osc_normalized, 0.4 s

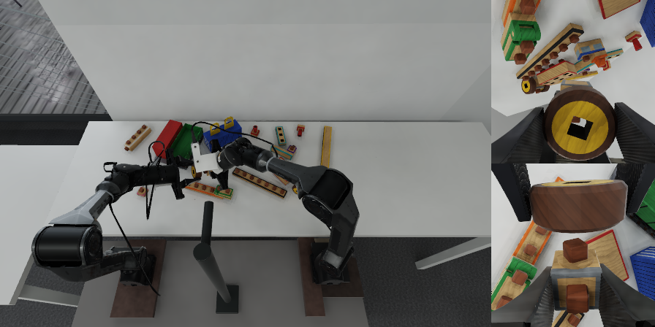R 286 70 141, 27 42 -87, 89 23 39, 31. L 266 129 159, 41 -75 -52, 91 29 29, 51. Camera -175 -37 889, 54 0 -84, 0 -100 0

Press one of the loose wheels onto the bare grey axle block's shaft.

[0.000, 0.000, 0.000, 0.000, 0.000, 0.000, 1.00, 0.001, 0.005, 0.000, -0.084, 0.183, 0.056, 0.78]
